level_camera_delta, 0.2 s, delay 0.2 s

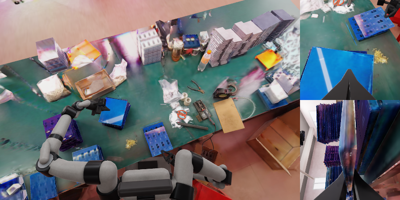R 92 1319 138, -77 5 64, 2 100 -5, 7. L -263 1045 366, 74 67 -2, -3 0 -100, 0. Camera 1354, 0 92 38, 100 0 0

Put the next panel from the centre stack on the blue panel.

R499500499500500501529 L500500500
